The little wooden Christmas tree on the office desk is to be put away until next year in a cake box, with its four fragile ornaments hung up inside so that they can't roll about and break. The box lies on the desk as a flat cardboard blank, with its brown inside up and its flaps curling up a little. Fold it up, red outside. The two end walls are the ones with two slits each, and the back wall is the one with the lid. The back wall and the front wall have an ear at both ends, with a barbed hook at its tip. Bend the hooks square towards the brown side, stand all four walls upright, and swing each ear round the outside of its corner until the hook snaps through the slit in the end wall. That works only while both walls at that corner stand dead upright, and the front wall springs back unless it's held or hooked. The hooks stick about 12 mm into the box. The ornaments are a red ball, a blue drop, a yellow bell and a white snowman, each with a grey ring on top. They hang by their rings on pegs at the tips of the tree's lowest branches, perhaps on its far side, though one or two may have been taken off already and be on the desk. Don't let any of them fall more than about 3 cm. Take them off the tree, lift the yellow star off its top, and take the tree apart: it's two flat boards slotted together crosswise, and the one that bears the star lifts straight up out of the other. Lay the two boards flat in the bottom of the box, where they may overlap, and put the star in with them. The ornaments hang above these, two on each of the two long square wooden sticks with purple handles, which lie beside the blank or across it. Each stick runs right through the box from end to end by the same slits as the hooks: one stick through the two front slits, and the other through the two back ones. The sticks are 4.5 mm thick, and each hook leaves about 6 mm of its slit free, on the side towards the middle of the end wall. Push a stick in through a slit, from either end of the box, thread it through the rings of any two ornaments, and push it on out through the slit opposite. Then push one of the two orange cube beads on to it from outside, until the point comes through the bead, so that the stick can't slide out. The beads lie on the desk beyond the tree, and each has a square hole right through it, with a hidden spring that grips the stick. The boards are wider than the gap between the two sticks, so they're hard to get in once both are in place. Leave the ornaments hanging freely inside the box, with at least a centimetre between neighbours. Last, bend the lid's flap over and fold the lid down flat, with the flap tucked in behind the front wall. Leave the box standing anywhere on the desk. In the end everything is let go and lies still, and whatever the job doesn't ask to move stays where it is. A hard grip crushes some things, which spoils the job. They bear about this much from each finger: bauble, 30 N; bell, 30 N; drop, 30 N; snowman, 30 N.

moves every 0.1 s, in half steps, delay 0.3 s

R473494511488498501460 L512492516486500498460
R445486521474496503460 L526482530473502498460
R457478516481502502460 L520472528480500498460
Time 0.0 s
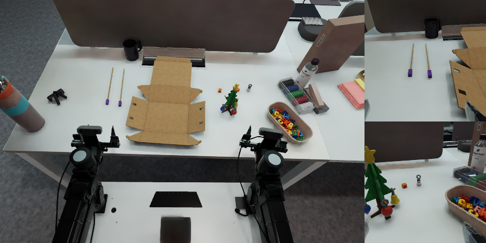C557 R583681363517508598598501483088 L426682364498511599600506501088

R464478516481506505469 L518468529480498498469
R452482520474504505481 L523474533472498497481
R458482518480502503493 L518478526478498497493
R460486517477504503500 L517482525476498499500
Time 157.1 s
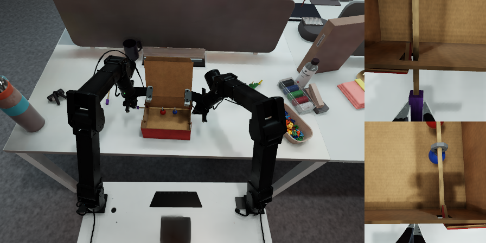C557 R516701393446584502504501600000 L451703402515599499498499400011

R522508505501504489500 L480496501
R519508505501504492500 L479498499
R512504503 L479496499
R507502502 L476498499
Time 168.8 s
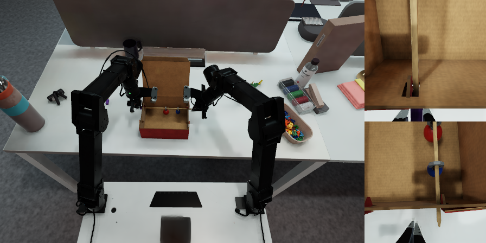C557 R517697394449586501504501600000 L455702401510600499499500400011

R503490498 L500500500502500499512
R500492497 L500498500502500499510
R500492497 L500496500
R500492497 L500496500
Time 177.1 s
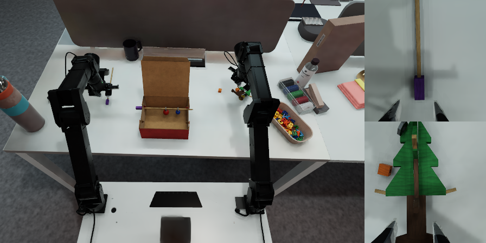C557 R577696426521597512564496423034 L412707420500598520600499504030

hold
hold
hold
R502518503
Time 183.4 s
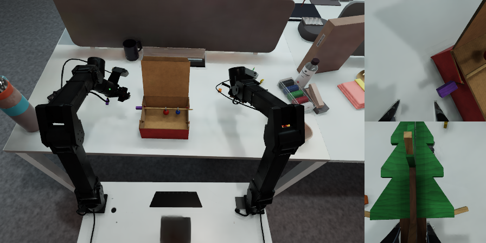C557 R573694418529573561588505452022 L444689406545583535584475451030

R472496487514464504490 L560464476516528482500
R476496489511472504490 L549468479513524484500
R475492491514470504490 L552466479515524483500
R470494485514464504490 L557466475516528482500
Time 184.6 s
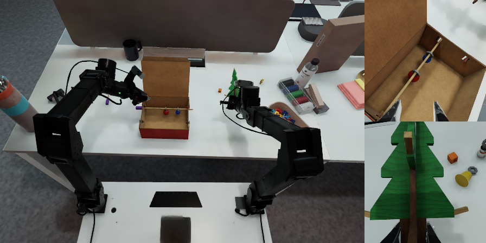C557 R563693407489562578599515502022 L470675395576560526549473417030

R469490481515464506490 L557460473518530481500
R473492485511470504490 L548464477515524483500
R472492484514468504490 L550462476516524482500
R470492478517462505490 L555458472518528481500
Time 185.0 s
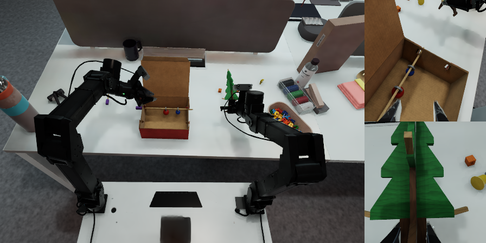C557 R559693402474556579596517520022 L480670391584551517533476409030

R472492481512470503490 L547462476515524483500
R469490481515468503490 L547462476515526483500
R469490476517462505490 L555460472515528480500
R474494480511468504490 L546468474512524483500
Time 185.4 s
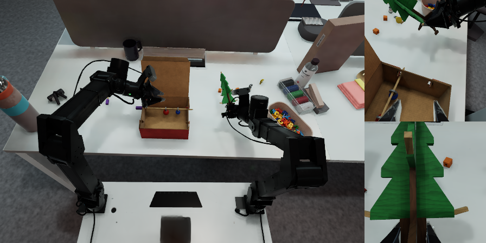C557 R556693399461552576592517535022 L487665387589544510520481404030

R473492478514468504490 L546466474514526482500
R470494472515462503490 L555462472518530481500
R473492478512468506490 L544468475513524484500
R470492475514466504490 L522480485507512489500
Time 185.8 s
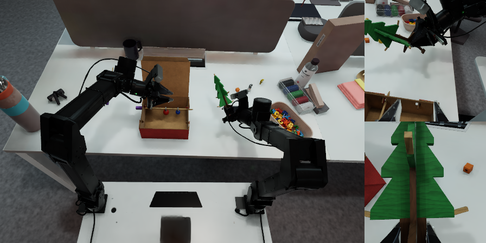C557 R553692396448546572585515551022 L496660384594535501506487401030

R468496469514462504490 L503492495503504495500
R465496462517454505490 L502494496502504496500
R463496460516452508490 L501494494
R464496457516452508490 L501494494
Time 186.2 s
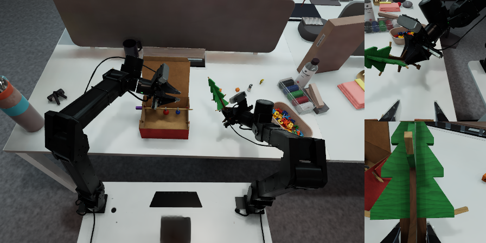C557 R549691392436541565574513566022 L502656381595530493495493400030

R465494459516452508490 L502496496
R475494471512466506490
R478494472511470507490
R478494472511470507490
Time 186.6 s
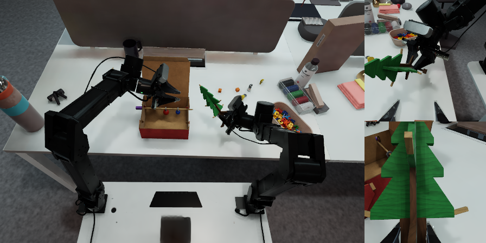C557 R544691386420534550555508583022 L502656381596528493494493400030

R476494470511468507490
R484496477506478508490
R485494478506480508490
R485494481506480508490
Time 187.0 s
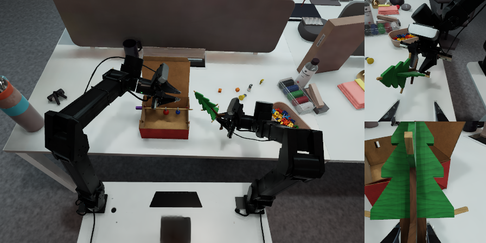C557 R540691382413530538541502591022 L502655381596528492494494400030

R483494478505478509490
R484494477505478509490
R484494477505478509490
R487492480503482508490
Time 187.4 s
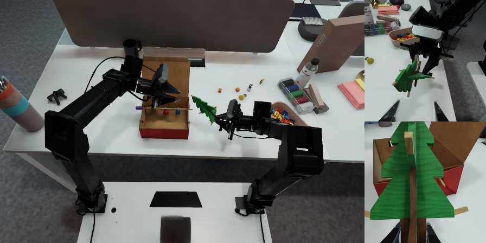C557 R538691380409529531532499595022 L502655381596528492494494400030

R490492485502488509490
R493492491502492509490
R494492492500494510490
R494492492499494508490
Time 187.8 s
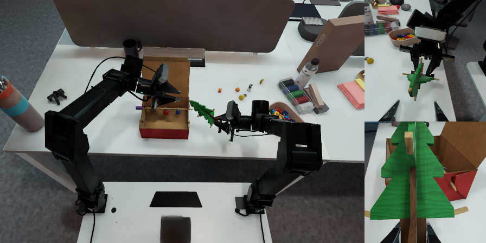C557 R537691377407528524524497597022 L502655381596528492494494400030

R494494492499494508490
R496496495499496506490
R498496497
hold
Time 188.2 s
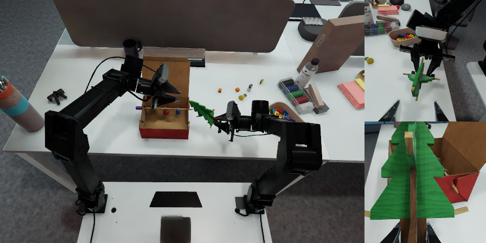C557 R536690377406526522522497597022 L502655380596528492494494400030

hold
hold
hold
L505502496495486494526
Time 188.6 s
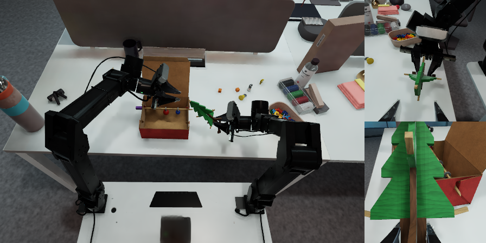C557 R536690376406525521522497598022 L502655380596528492494494400030

L511506494490472487526
L514500499492462483515
L514492504492458481500
L512494506489456480500
